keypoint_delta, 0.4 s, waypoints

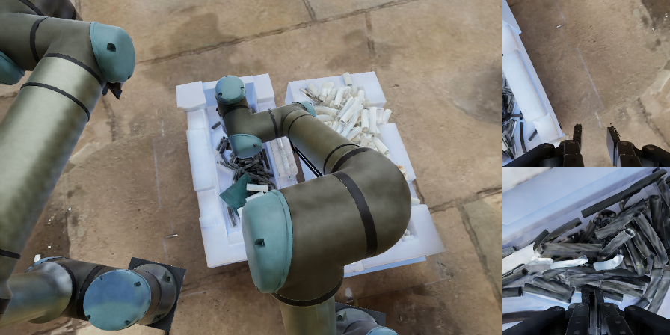R -53 919 423, 0 100 0, -22 0 -98, 8. L -339 601 414, 0 100 0, -97 0 22, 30. Camera 1056, 0 94 34, 100 0 0

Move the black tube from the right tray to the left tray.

R500507500504500512498500484 L500500500504500499496500501
